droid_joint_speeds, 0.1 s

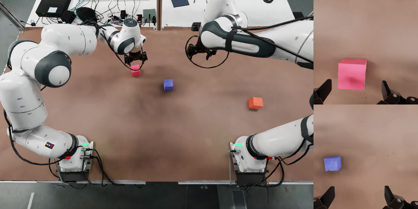R joints 15 1 19 -114 2 114 32, 448 -204 289, -4 1 -100, 3 -100 -2, 90. L joints -24 31 -11 -102 12 132 -55, 551 171 98, 2 3 -100, 22 -98 -2, 90. Camera -110 24 1019, 36 1 -93, 0 -100 0

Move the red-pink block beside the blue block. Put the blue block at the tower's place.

[0.28, 0.50, 0.12, 0.18, -0.28, 0.28, 0.46, 0.00, -0.01, -0.01, 0.01, 0.00, 0.02, -0.01, 0.00, 0.00]
